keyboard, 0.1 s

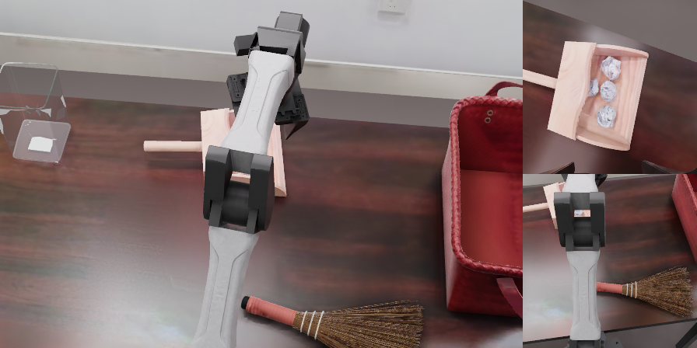R 9 1055 1015, -19 91 36, 96 9 27, 74. Camera 1196, 0 75 66, 100 0 0

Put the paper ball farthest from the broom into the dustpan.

-
